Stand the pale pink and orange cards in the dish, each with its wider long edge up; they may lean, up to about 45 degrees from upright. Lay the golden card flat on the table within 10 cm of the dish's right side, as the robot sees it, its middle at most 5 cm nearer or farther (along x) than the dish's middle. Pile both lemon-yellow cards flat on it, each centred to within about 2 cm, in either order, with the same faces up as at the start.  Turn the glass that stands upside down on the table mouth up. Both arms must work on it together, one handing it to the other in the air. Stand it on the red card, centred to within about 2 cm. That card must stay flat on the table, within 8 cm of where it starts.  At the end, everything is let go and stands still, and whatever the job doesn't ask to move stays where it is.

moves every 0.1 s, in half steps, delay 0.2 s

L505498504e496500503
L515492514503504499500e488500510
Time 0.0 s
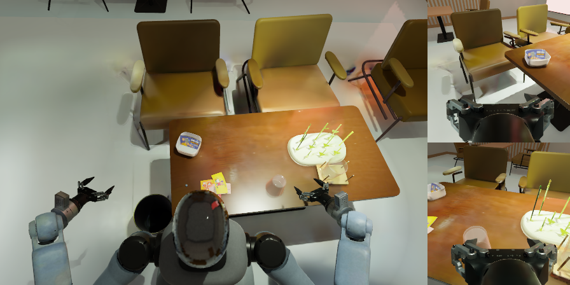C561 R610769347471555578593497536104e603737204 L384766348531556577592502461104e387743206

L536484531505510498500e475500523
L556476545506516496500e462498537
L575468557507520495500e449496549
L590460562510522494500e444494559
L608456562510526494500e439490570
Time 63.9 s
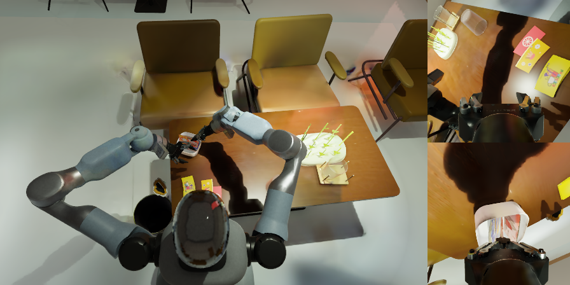C561 R476793413435576499469472409001e573694349 L481772379563576512442558442073e367701310

R498506499
R499506497
R500502500502502501514e510508498
R500500500500502500509e510508498
R500498500499500502507
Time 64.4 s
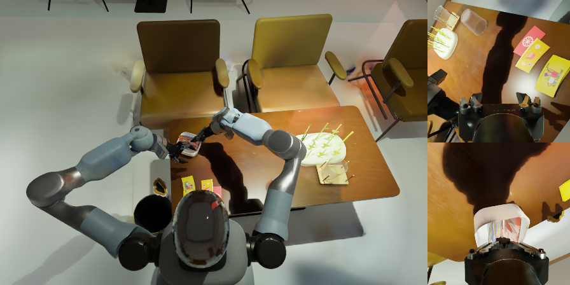C561 R476795413435576500469473409003e573695349 L481772379563576512442558442073e367701310

hold
R501496503
R500496504
R499496502
hold
hold
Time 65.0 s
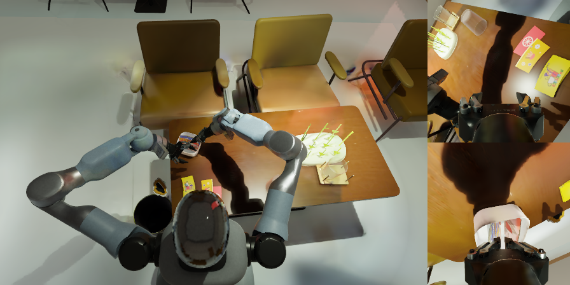C561 R476795413434575499469472409010e575695349 L481772379563576512442558442073e368701310

hold
R506474505 L504508491501504507495
R514448512 L509514482505510513495
R518432518 L514518476505514516500
R518434518 L514518476504512515500
R536460495500502496540 L512516479505510513500
R555484474500504491540 L509514482504510511500
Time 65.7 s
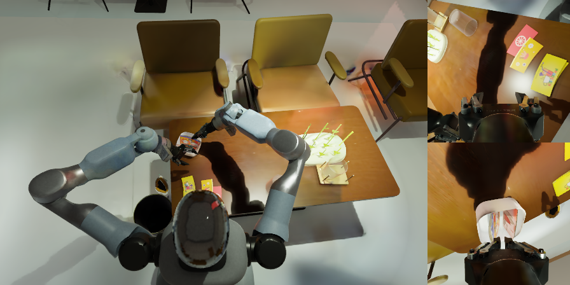C561 R479784415434575499469472409010e577691346 L483775375556582510432553449069e370699313

R565498458499504488540 L508514484504508511500
R537500469499502493540e515466478 L504510491502504505500
R536498471499502493540e509464478 L506508487502506505500
R553500466499502488536 L506512487503508508500
R564496460497504487521 L510514485504508511500
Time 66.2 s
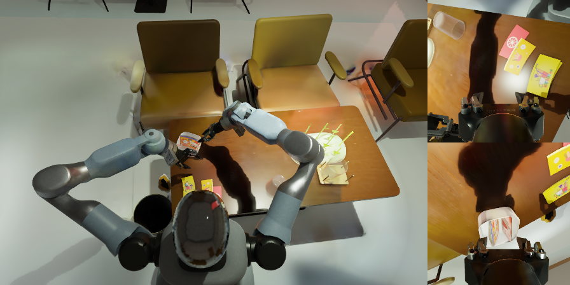C561 R491781408440580501464474410078e584683340 L485778371551585509426549454069e373697317

R539500475499502493509 L504510491503504508500
R538500472498502495500 L505508489501506507500
R553500464498502490500e514462467 L505512489503506508500
R566496461499504488500e514452458 L507514486504508511500
R536496476499502493500 L505508489501506507500
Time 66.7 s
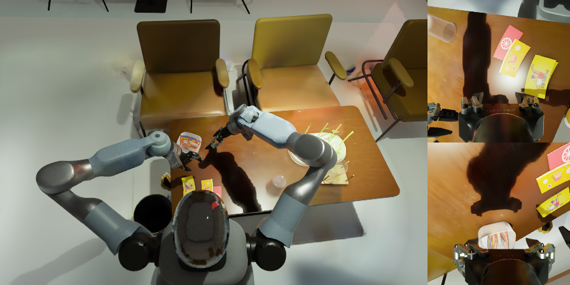C561 R504780401446584502459476412099e590676333 L486780368545589509420545460069e375694320

R537498474499502493500 L507508490504506506500
R553498466498504490500 L505510489505506509500
R566496461498504490500 L509512482504508511500
R539500475499502493500e497468474 L504508491502506505500
R538500472499502493500e489462472 L504510491502506505500
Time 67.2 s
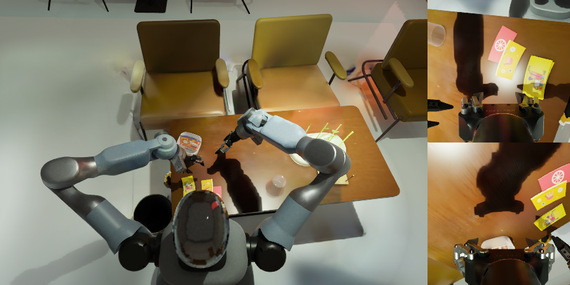C561 R517779393453588503455479413099e593668324 L488783365539592509415539466069e379692323

R553498464498502490500 L505512489503506508500
R566496461498504490500 L508514484504508511500
R539498475499504493500 L504508491503506508500
R537498474499504493500e489468472 L505508489501506507500
R551496465498504490500e485462462 L506512487503506508500
